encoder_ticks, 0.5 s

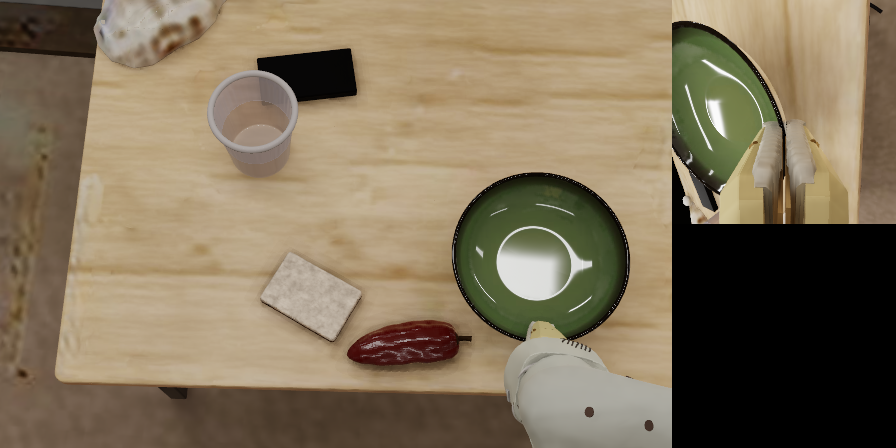R joints -30 28 60 138 80 -36 -150, 383 -189 88, 53 -5 -85, -84 8 -53, 7. Camera 157 23 1089, 33 2 -94, 5 -100 0
1709,2366,2730,3614,2954,1635,342,7

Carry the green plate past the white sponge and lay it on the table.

1844,2355,2808,3662,2913,1655,289,0
